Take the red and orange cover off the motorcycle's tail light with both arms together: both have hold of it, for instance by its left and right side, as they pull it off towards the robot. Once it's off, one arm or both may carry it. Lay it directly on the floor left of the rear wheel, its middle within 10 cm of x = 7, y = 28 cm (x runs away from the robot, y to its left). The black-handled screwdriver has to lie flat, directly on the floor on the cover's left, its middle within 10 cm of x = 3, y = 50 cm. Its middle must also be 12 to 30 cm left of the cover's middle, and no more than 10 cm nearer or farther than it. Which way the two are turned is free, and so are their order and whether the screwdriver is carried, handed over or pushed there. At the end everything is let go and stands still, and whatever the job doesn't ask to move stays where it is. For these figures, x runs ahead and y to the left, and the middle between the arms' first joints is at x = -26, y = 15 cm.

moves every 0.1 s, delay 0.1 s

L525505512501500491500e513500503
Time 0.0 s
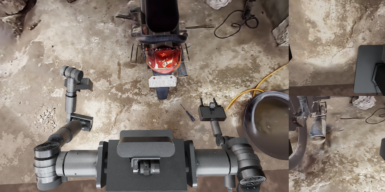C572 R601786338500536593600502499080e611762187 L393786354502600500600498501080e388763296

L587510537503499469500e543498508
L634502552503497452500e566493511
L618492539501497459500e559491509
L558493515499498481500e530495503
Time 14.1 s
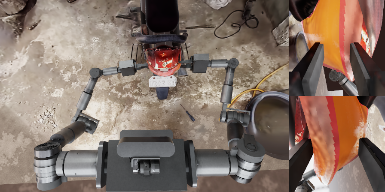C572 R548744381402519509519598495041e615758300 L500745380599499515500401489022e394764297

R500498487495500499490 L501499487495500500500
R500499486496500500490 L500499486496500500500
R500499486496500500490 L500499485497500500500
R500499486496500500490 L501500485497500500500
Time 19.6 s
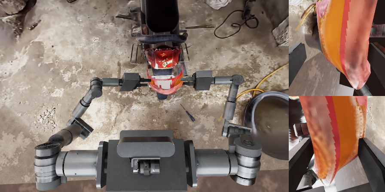C572 R549743352403521507520597484040e620769280 L502744351593536512535407507054e387764296

L502499502498501510500
L502498502499501510500
L502497502499500509500
L503499501499500509500
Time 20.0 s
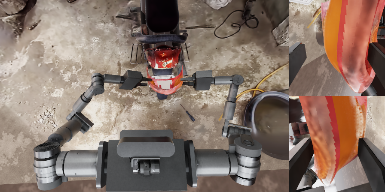C572 R549743352403521507520597484040e620769280 L503745351588547510546412511054e389758303

L503499501499501509500
L503499501499501507500
L503498502499501507500
L502499501499500508500
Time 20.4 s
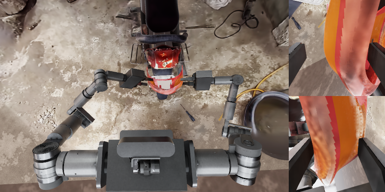C572 R549743352403521507520597484040e620769280 L503745352581558508557419513054e392752310

L503498501499500509500
L503499501499501507500
L502498501500501503460
L500499501500500501460
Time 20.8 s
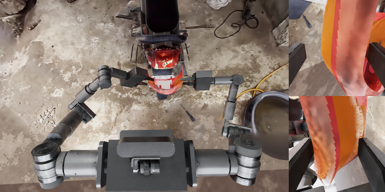C572 R549743352403521507520597484040e620769280 L504745352575566506565425514045e395746316

L500499501500500500465
L500499500500500500469
L500500500500500500469
L500500500500500500469
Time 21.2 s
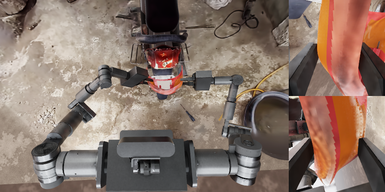C572 R549744351403521507520597484040e619769280 L504745352574567506565426514032e395745317

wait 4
R500500500500500500518
R500500500500500500518
R500500500500500500508
hold
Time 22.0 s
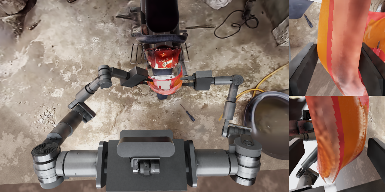C572 R549744351402521507520597484057e620769280 L504745352574567506566426514032e395745317

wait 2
R518488495
R537476490
R546471490501501499505
R546471490501501499505
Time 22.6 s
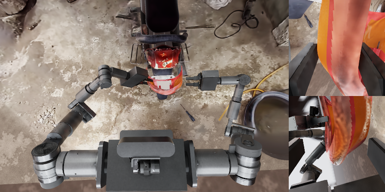C572 R560735348402521506519597484060e626766281 L504745352574567506566426514032e395745317

R547471490
R547470490
R528482495
R509495500
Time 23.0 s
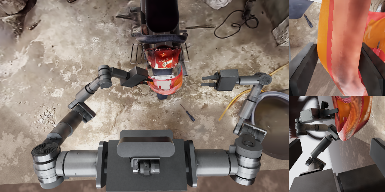C572 R576725344402521507520597485062e635762282 L504745352574567506566426514032e395745317

hold
hold
R499503503e499501499
R497511511500502500500e498503497
R495524522501505499500e497505494
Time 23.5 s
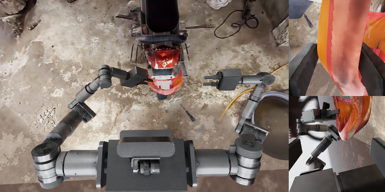C572 R577725345403521508520597485062e636761282 L504745352574567506566426514032e395745317

R493538531501507497500e496507491
R492554536500509494500e494509489
R493571539501509491500e493510487
R494588537502509488500e493511485
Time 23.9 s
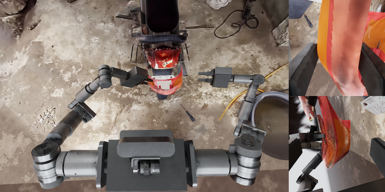C572 R575743360406527520525596486062e635764278 L504745352574567506566426514032e395745317

R497604531502508484500e492512482
R501619521503506479500e491513481
R506629509504503475500e491512480
R511635494504499473500e491512479
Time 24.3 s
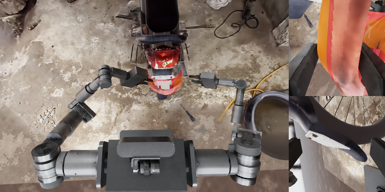C572 R575788373420549533548587488062e631769271 L504745352574567506566426514032e395745317

R517637479503494470500e491511479
R523634465503489468500e491510479
R527625453503485469500e491510478
R529613444502482470500e492509478
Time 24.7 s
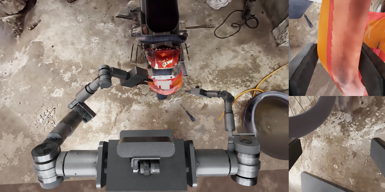C572 R587851363450581530586551505062e628773261 L504745352574567506566426514032e395745317

R530600440501479471500e493507479
R530584440501477474500e493506481
R528569444501477478500e494505482
R524555449500479482500e495504484
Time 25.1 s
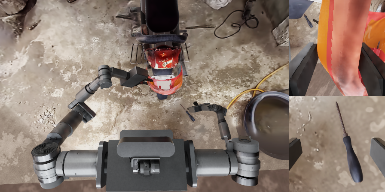C572 R599884342474594522593518533062e625776254 L504745352574567506566426514032e395745317

R519541457499483486500e495503488
R513528469499487490500e496502491
R507516482499492494500e498501495
R502506492500497498500e499500498
